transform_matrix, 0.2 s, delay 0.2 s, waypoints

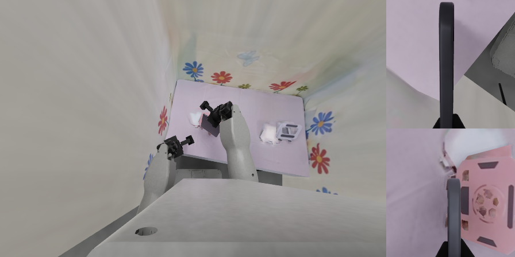R 449 -45 229, 17 28 -94, 80 -60 -4, 6. L 295 144 213, 24 -7 -97, -89 -41 -19, 6. Base. Head 0 72. Camera 159 59 970, 30 -1 -95, 1 -100 1
right matrix: 0.579 0.797 0.172 0.449 0.746 -0.603 0.284 -0.045 0.329 -0.036 -0.943 0.229; gripper: 0.006
left matrix: 0.387 -0.891 0.237 0.295 -0.908 -0.413 -0.071 0.144 0.162 -0.188 -0.969 0.213; gripper: 0.006
base: 0.000 0.000 0.000
head: 0.000 1.254

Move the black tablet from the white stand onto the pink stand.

right matrix: 0.575 0.799 0.175 0.451 0.749 -0.601 0.279 -0.043 0.328 -0.029 -0.944 0.231; gripper: 0.000
left matrix: 0.391 -0.890 0.236 0.296 -0.906 -0.417 -0.072 0.145 0.162 -0.186 -0.969 0.212; gripper: 0.001
base: 0.000 0.000 -0.001
